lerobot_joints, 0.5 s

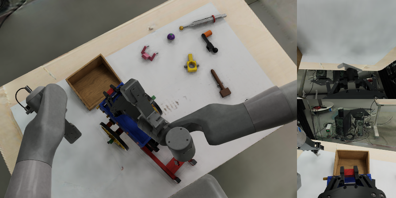R joints 54 33 -98 -103 70 -9 -58, 502 -4 167, 90 27 -33, 29 -96 0, 20. L joints -65 14 85 -43 63 -26 -48, 641 192 55, 48 15 -87, -27 96 1, 13. Camera 189 64 1038, 27 -16 -95, -51 -86 0
{"right_j1.pos": 53.9, "right_j2.pos": 33.3, "right_j3.pos": -97.6, "right_j4.pos": -103.4, "right_j5.pos": 70.5, "right_j6.pos": -8.8, "right_j7.pos": -57.7, "right_grip.pos": 28, "left_j1.pos": -65.5, "left_j2.pos": 13.8, "left_j3.pos": 85.5, "left_j4.pos": -42.5, "left_j5.pos": 63.2, "left_j6.pos": -25.8, "left_j7.pos": -47.5, "left_grip.pos": 19}

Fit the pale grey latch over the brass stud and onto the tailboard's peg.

{"right_j1.pos": 53.9, "right_j2.pos": 33.3, "right_j3.pos": -97.6, "right_j4.pos": -103.4, "right_j5.pos": 70.5, "right_j6.pos": -8.8, "right_j7.pos": -57.7, "right_grip.pos": 9, "left_j1.pos": -64.5, "left_j2.pos": 20.5, "left_j3.pos": 82.3, "left_j4.pos": -54.2, "left_j5.pos": 60.2, "left_j6.pos": -21.0, "left_j7.pos": -50.2, "left_grip.pos": 0}
